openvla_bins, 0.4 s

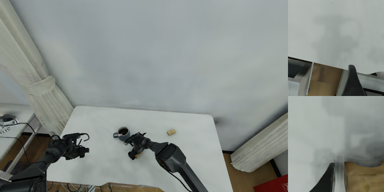R -43 393 1017, -5 63 77, 73 -50 46, 88. L -360 325 812, -4 53 85, 99 -12 12, 44. Camera 1036, 0 -67 -74

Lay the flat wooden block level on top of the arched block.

150 92 110 131 132 136 225 128 128 128 128 128 128 114
